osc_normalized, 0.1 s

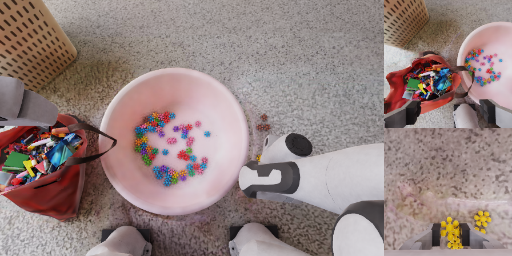R 257 -274 45, -14 4 -99, 96 -24 -15, 24. L 330 341 442, -1 2 -100, -1 -100 -2, 77. Camera 190 -10 871, 27 -1 -96, -2 -100 0

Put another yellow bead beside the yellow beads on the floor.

[-0.001, 0.000, -0.011, 0.000, 0.000, 0.000, 0.51, 0.000, 0.000, 0.000, 0.000, 0.000, 0.000, -0.99]
